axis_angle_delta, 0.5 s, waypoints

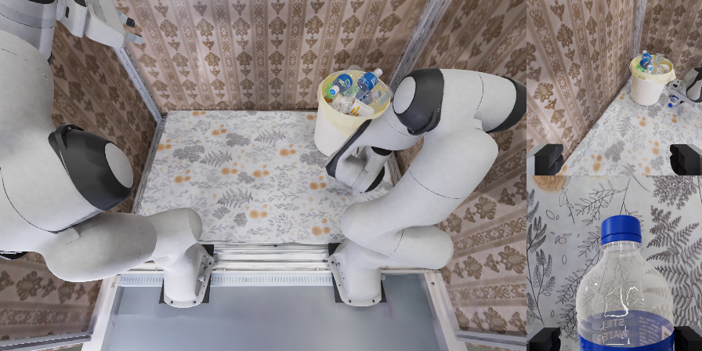R 337 -372 37, 16 -4 -99, 96 -21 16, 77. L 478 355 600, 34 -66 -66, -89 -46 1, 77. Camera -169 6 952, 49 2 -87, 0 -100 -3

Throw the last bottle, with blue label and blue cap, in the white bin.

right position: 0.4 -0.6 -0.8; rotation: 0.00 -0.78 0.63 0.8; gripper: 5.5
left position: 0.0 0.0 0.0; rotation: -0.18 -0.67 -0.72 0.3; gripper: 7.8
